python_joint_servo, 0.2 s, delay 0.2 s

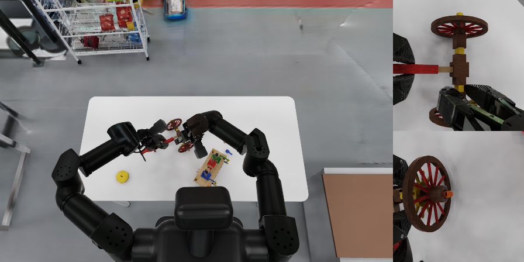R joints -76 -3 87 -52 65 -57 31, 494 97 54, 13 29 -95, -50 85 19, 32. L joints -76 56 -95 -100 61 42 -15, 482 182 55, 25 -40 -88, -85 -52 0, 14. Camera 29 1 1346, 37 1 -93, 1 -100 -1
right.servo_j([-1.319, -0.045, 1.515, -0.899, 1.137, -0.986, 0.543])
right.gripper.move(0.032)
left.servo_j([-1.330, 0.971, -1.665, -1.741, 1.068, 0.739, -0.258])
left.gripper.move(0.014)

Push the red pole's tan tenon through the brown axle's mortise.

right.servo_j([-1.322, 0.004, 1.532, -0.911, 1.083, -0.948, 0.746])
right.gripper.move(0.030)
left.gripper.move(0.000)
